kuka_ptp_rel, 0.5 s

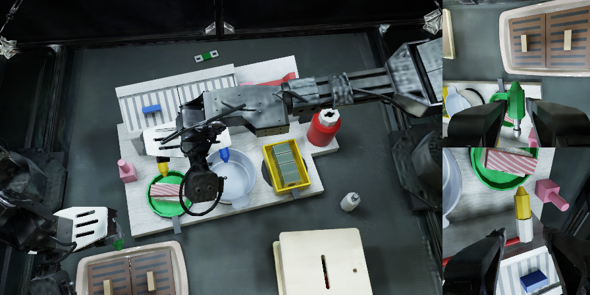R joints 1 27 -21 -8 59 -97, 12 111 161, 10 40 -91, -22 90 37, 38. L joints -41 -21 39 18 56 37, -142 211 167, 0 -39 -92, -5 92 -39, 21. Camera -283 18 805, 42 0 -91, -5 -100 -2

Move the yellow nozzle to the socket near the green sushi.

R: PTP_REL {A1 -0.25, A2 1.48, A3 -0.73, A4 1.05, A5 -0.61, A6 -3.97}
R: GRIP(38.5)
L: PTP_REL {A1 -0.31, A2 -0.14, A3 0.19, A4 0.50, A5 -0.19, A6 -0.64}
L: GRIP(0.0)
